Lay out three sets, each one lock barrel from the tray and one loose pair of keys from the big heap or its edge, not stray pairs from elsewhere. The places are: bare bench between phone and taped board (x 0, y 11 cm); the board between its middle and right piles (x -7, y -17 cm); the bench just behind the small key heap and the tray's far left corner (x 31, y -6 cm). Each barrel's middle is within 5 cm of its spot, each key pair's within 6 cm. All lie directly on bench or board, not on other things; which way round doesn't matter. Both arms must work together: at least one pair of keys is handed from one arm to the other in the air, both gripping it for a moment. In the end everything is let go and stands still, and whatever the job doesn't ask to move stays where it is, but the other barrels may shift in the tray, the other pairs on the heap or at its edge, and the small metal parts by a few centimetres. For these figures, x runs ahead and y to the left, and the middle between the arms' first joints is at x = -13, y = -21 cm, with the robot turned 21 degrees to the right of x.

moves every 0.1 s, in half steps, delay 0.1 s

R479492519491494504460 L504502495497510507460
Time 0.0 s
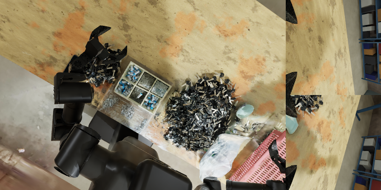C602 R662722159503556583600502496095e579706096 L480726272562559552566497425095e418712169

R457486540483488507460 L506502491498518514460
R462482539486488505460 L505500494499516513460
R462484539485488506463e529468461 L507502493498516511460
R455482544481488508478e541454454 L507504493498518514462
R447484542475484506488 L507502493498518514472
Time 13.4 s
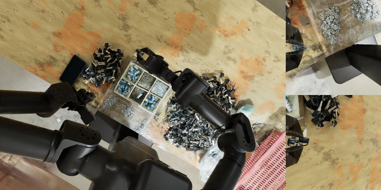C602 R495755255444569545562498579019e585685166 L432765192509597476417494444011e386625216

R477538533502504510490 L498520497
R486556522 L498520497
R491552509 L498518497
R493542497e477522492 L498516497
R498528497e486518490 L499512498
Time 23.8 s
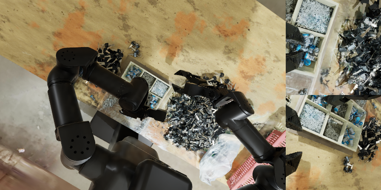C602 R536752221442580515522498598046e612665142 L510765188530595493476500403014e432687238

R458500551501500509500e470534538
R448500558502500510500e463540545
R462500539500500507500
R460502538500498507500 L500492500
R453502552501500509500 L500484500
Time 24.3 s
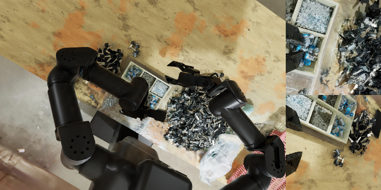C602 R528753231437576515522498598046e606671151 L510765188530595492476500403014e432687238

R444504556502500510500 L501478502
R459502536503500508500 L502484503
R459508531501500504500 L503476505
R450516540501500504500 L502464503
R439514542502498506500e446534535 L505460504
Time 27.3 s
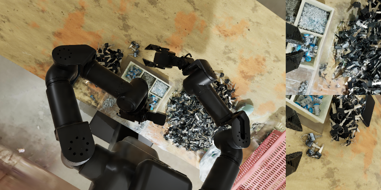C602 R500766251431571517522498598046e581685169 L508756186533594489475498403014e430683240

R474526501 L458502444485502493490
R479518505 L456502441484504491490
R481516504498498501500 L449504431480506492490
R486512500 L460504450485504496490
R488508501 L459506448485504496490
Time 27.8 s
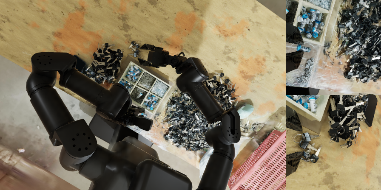C602 R495771251431571516521499598046e574688171 L499756172539589476471487405014e412680233

R490504502 L459508441481504491490
R488502504 L442510431478506496490
R491502501 L456506448484504499490
R493502500 L469528463492502499490
R494502502 L473550465492502499490
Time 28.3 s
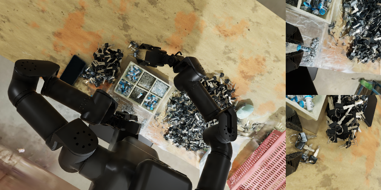C602 R492772252431571515521499598046e572688172 L491758161545582464466478408014e400673227

R494500502500500500460 L472554473492502503490
R498500501500500500460 L484544487
R500500500500500500460 L495530493
R502500499500500500460 L497520492
R504492499500500500460 L498510494500500500514
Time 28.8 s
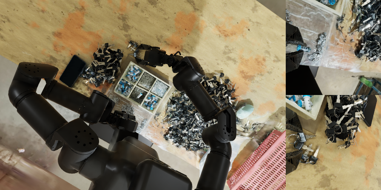C602 R491772252431571515521499598040e571688172 L488769158544581461466475409014e398675225

R504486499 L501502494500500500512e497508492
R511474502e518500490 L501498494500500500509
R514464502e525498490 L501498494
R517452500 L498488497
R522450497 L497480500
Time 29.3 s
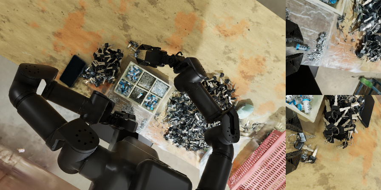C602 R492767251431571515520500598040e575688171 L488768157544581461466475409024e398675224

R522458504 L497482502
R530450498 L496472505
R541434489 L493458507
R532450497 L497470507
R516480506 L501492504
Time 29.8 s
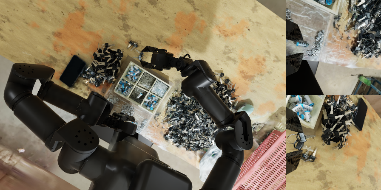C602 R498755249431571515520500598040e584683168 L487761157544581461466475409024e396672224

R504496502
hold
hold
hold
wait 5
R500498478501504502490 L501490529501504494533
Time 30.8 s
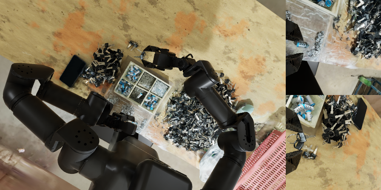C602 R500754249431571515521499598040e586683167 L487761158544581461466475409024e395670224

R500496454501506504490 L502482559504506488533
R501500446499504506490 L502484572508504487525
R502500440501506504490 L500484570508504487510
R499496432501508504490 L502482572507506485500
R500498430499506506490 L500486573508504487500
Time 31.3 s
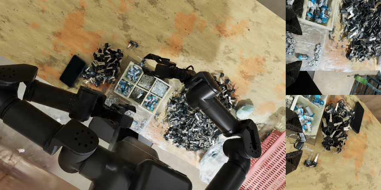C602 R500752238430568520526498597040e593685158 L488756170551576461458482411057e390658223

R501498431499506506490e526522433 L500486573508504487500
R503498427500508507490e524524427 L501482575507506485500
R497498429500508507490 L498484574508506487500
R500502427499506506490 L498484574508504487500
R500498430499506506490 L500482573508504487500
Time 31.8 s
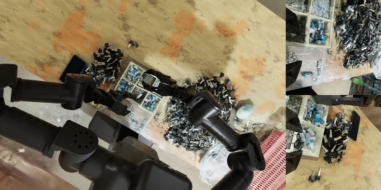C602 R500751222428564525532499595040e600688142 L489751187559571461452492413057e386647220

R500500434499506506490 L499486569508506490500
R498502455 L499492544505504494500
R498502462500504503490e504508461 L499492537505502494500
R499500464e503508459 L500490534503502493500
R498502462500504503490 L499494537504502495500
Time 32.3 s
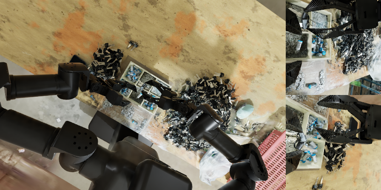C602 R500750210427562528535499594040e603688131 L489747199563567462449499414057e385644219

R499502471 L499494530504502495500
R498500477 L499494523
R499500481500502503490 L498496518502502496500
R499502484 L500494517
R499504484 L499496516
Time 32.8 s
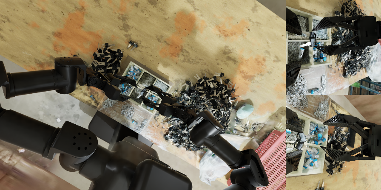C602 R500749204426560530538500593040e604688124 L490746204565565462447503415057e385644219

R497500485 L499494513500502497500
R496500483 L499496513
R497502485498502501490 L498498514503500498500
R498504490 L500496507
R498504494
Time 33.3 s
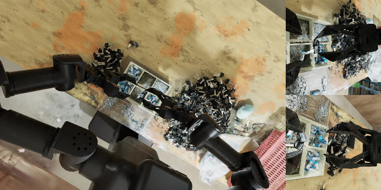C602 R500749202426560531538500592040e605688122 L490745207566564462447504415057e385644219

R498502497
R498502497
R498502497
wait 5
L511510495
L518518490
L520520483497500500500
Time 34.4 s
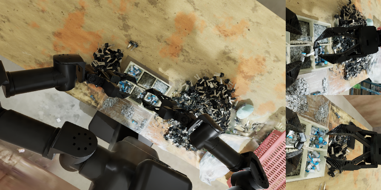C602 R500750201426560531539501592040e605688122 L491746207567564463447506415057e386645219

L515518487
L512516489
L509512491
L508510490
L506510491
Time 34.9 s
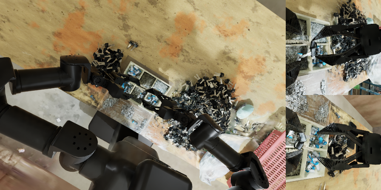C602 R500750201426560531539501592040e605688122 L494749205567564462447505415057e387649222

L508510490
L507510493497500502500
L505508494
L504504495498500501460
L502502496500500500460
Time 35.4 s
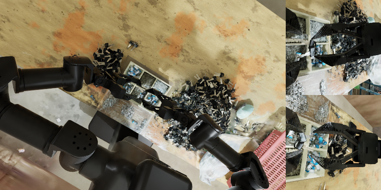C602 R500750201426560531539501592040e605688122 L495751204567564462447504415053e388651222

L502500496500500500460
L503500498500500500460
L503498498499500498460
L500498497499500498460
L502500499
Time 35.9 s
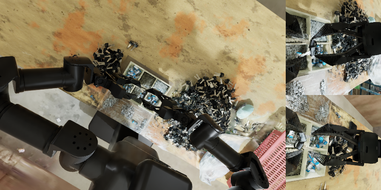C602 R500750201426560531539500592040e605688122 L495751204567564462448504415044e388651223

hold
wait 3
R500498500500500500516
R500498500500500500516
R500498500503500500513
R506500501502500499506 L497500500
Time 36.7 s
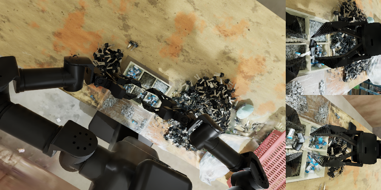C602 R499749201426559531538500592053e605687122 L496751204567564462448504415044e388651222

R512496496 L492496503
R513486498 L487492506
R516480501 L460496506500498503490
R516482501 L435502501501496504490
R513486501 L434510500501496504490
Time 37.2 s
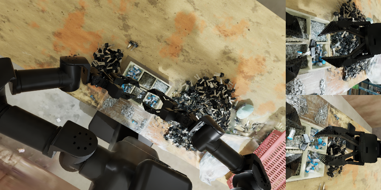C602 R501747200426560530538501592055e606686121 L491750204567564462448504415044e387648221

R511488502 L436510499501494504490
R511490502 L428510499501494504490
R511490502 L418510499499494506490
R508494501 L443508499498496504490
R507496503 L444510497499496506490
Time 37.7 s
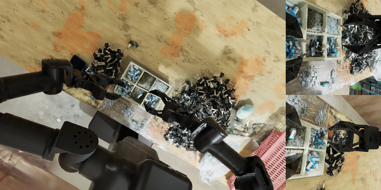C602 R503744199426560530538501592055e607684119 L474751204567565465452503412044e383639215

R505498504 L434508497501496504490
R505498504 L418510499501494504490
R502498503 L444508500501494504490
R503498505 L443510499499496506490
R502498503 L433506498500496503490e504484502
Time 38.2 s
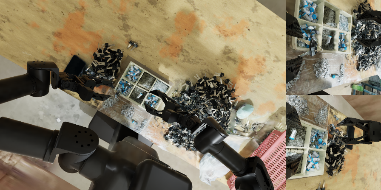C602 R503744199426560530538501592055e608684119 L461752203568566468455502411044e382634213

L418512499499494506490e504482502
L441510495499496506490
L443508496501496504490
L432506497501496504490
L418510499499494506490
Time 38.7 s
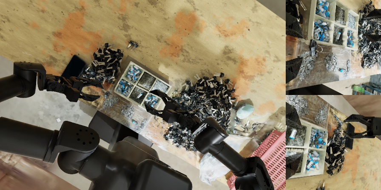C602 R503744199426560531538500592055e608684119 L445754203568568471459502409044e383632212

L444506500501496504490
L443508496501496504490
L434506497500496503490
L418510494499496506490
L448508495
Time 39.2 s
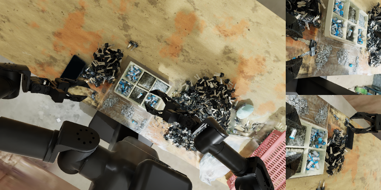C602 R503744199426560531538500592055e608684119 L429755203567569474463501407044e382633212

L449518494498496504490
L443526496500494503490
L427534493499496506490
L451550493
L475568496
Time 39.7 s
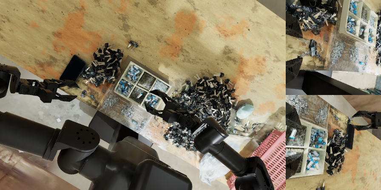C602 R503744199426560531538500592055e608684119 L415762203566571477466500406044e383641214

L494556495
L495540493
L495524496
L498518497
L496510498500500500514
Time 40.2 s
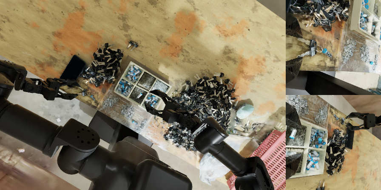C602 R503744199426560531538500592055e608684119 L415772202566571476466500406044e385652217

L498502497500500500512
L495498496498500501510
L496498498
L493480500
L488462501
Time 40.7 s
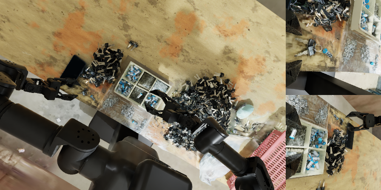C602 R503744199426560531538500592055e608684119 L415772202567570476466500406055e385652217

L487456506
L493462505
L495468503
L495474503
L495480503
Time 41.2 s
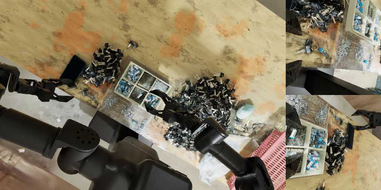C602 R503744199426560531538500592055e608684119 L413763202567571476466499406055e383644215

L497484502
L497486502
L497486502e505488507
L497486502e505488507
L492488496
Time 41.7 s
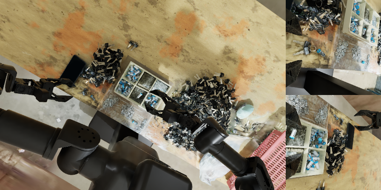C602 R503744199426560531538500592055e608684119 L413759203567570476466500406055e383641215

L493490497
L496494501
L497496500
L497498500
L494500499
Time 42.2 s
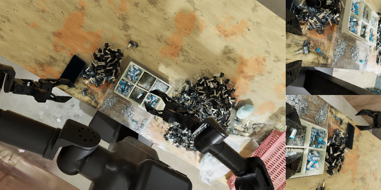C602 R503744199426560531538500592055e608684119 L413758203567570476466500406055e383639215

L494500499
hold
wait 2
R519506492499494491474 L527494508500490507466
R535510483497490485474 L556490514499480513466
R533508484497492485480 L561484514499482508474
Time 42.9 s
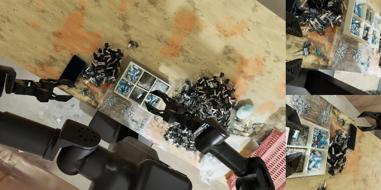C602 R506744198428563528536499593042e608683119 L415758204565574479471498404039e383635214

R532508483497492485493 L561484511497484510490
R533508481497488482500 L565486516496480512500
R538510481497488482500 L575482516498478511500
R536510482496490483500 L575484513496478512500
R538512481496490483500 L576484515496478512500
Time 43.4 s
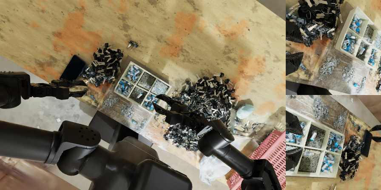C602 R515747194436574520527497596029e611677121 L431755209558580489490494401022e385621211

R536508482497488482500 L575484516498480511500
R538510481497490482500 L575488516499480513500
R536510482497490482500e504492499 L575490516499480513500
R537512479496488483500e503492500 L578490517500482510500e508500514
R531508481495490486500 L578492521500486507500e504516519
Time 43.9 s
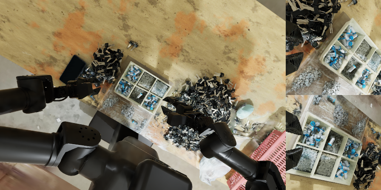C602 R525750190447584513517496598029e613673122 L448753213548588499512492401022e388615211

R533510481497490485500 L579496515502490506500
R533510481497490485500 L581498519503490505500
R524508486496494488500 L564496514501494502500
R525506487496494488500 L563496517504494502500
R527508483498490487500 L567504522505488507500
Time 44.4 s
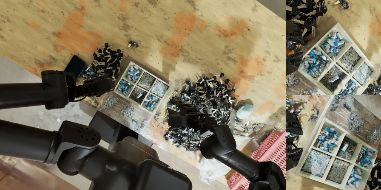C602 R534752185458591506509497600029e615670123 L464753218540592506525495403022e387626217

R529508482497490485500 L584500519502490503500
R523506484496492488500 L566498517503494500500
R519506489499494491500 L554498518503494500500
R516506489497494492500 L543502516502494503500
R515506487497494492500 L546500517504496502500
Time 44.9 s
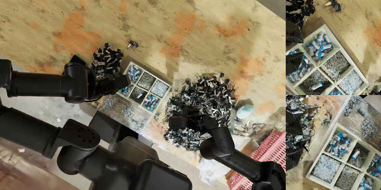C602 R540753182468595502502498600029e616667125 L478754222535593510533497406022e389644223

R513504491498496494500 L536500514503496500500
R508504490497496495500 L531498510500496500500
R509504491 L522500507
R505504494498498497500e498506497 L520500508503498500500
R505504494 L516500506
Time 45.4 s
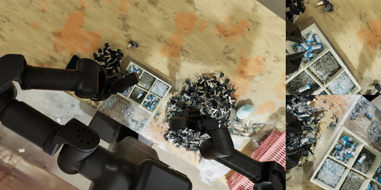C602 R543754181472596501499499600029e616666125 L484755224533594512536499407022e392654226

R500504493499498498500 L517500503500498500500
R503502493 L515500507
R504502492499498498500 L513500505501498502500
R504502495 L511498505
R501502494 L510498500
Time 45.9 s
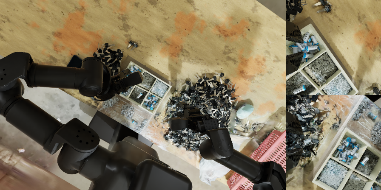C602 R544754181474596500498499600029e616667125 L487755224531594513538500407022e394659228

R499502496 L504498502
R499502496
R499502496
R499502496
hold
hold
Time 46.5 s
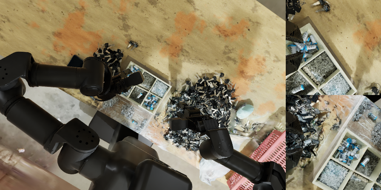C602 R544755180474596500498499600029e616667126 L487755225532594513538500407022e395661228

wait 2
R494524502499486498500 L509520506
R488548504499472498500 L517540510499498498500
R487558502497478500500 L516544506
R488556501497488500500 L510540500
R490546500 L509532499
R489536495 L505526497
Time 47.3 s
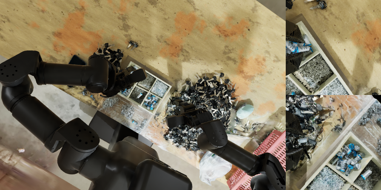C602 R542765181475597495483500598029e614670130 L491763227532594514539500408022e397667228

R491524494 L502518496
R491518491 L502514496
R494514495 L500512497
R497510495 L499510496
R496506498500500500470 L499506496498500501478
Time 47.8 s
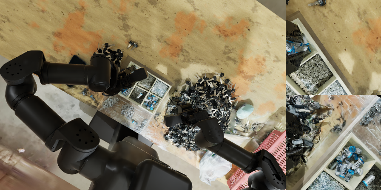C602 R541771179475597495482501598029e613672131 L492766228532594513539500408022e399670228

R497504500500500500470e497510495 L499504496498500501478
R497502500500500500480e498508494 L499502498500500500486
R497502500500500500480 L499502498500500500489
R500502500500500500480 L499502498500500500489
L499500498500500500489
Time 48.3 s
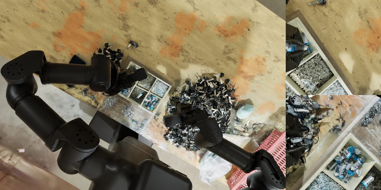C602 R540771179475597495482501598021e613673130 L492767227532594513539500408012e399670228

R500484500500506500490 L499486498
R500464500500512500490 L499474498
R497432502501520502490 L501452504
R498410504503526500490 L500438507
R496440505503514500490 L502458510
R495478503 L502486510
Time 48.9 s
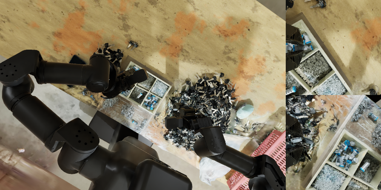C602 R540757179474597499497500600021e614671128 L492757227532594513539499408012e398667229

R500496500 L500498503
R500496503
R500496503
R500496503
hold
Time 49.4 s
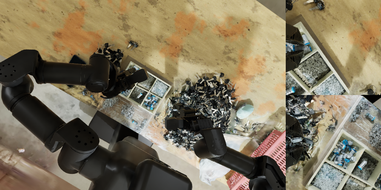C602 R540757179474597499497501600021e614671128 L492757227532594513539499408012e398666229

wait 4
R487500495495516503490 L495500513
R474500491491532504490 L491500529
R459500487489534505490 L487500544502500499490
R454500486489534508490 L484500548502500496490
R454500486489534508490 L482500551
